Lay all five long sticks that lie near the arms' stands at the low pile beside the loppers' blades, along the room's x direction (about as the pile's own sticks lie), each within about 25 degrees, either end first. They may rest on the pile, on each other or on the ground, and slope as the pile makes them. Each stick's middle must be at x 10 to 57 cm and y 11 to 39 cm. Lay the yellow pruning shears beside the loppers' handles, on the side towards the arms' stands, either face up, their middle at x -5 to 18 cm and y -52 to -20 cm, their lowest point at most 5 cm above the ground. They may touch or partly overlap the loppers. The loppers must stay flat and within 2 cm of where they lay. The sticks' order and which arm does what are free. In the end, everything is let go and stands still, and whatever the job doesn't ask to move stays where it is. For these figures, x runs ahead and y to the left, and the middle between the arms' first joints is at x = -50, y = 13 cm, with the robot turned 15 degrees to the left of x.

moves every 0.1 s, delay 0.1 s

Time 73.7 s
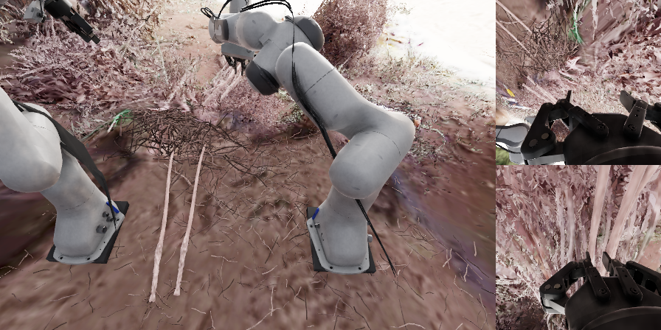C550 R492669536495599516403491524028e525585410 L363614490539591512428523565087e358531366

R494450473
R493441457
R493444440
R494452428497501499500
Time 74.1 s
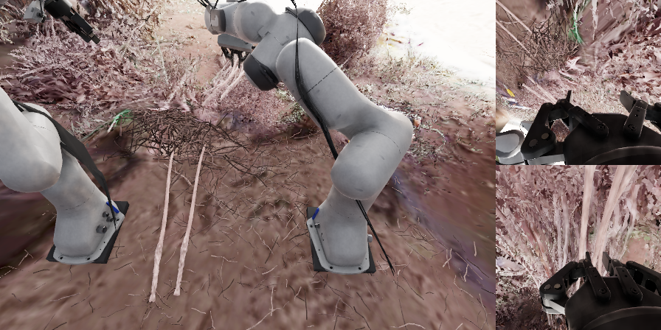C550 R488656533494598518403489522028e523578405 L363614490539591512428523565087e358531366

R497466425497502499500
R501478428497502499500
R504486434498502499500
R505492438
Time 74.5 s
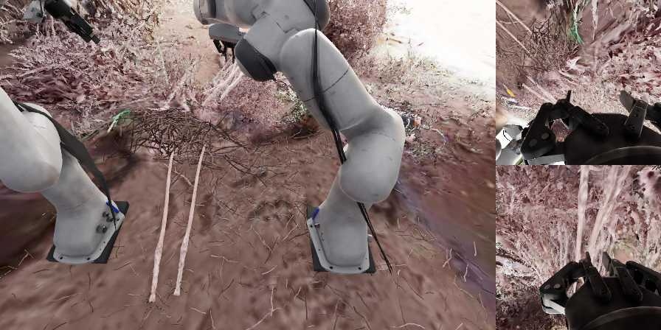C550 R483645518494598517403491521028e520565392 L363614490539591512428523565087e358531366

R504494440
R503495441501502500500e506463449
R502496441501501500507e508465448
R501497440501500499507
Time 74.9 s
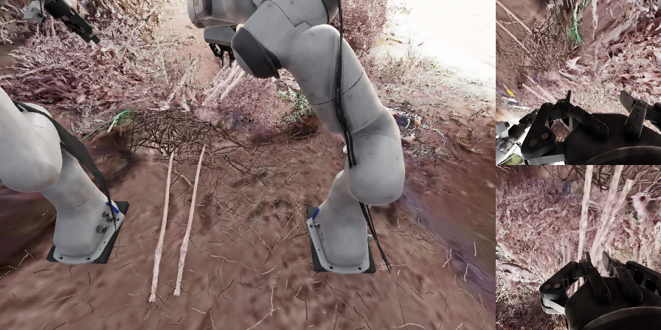C550 R480641502495598517402492520030e520555378 L363614490539591512427523565087e358531366

R501499441
R502501441501500500500
R502502442501500500500
R502503442
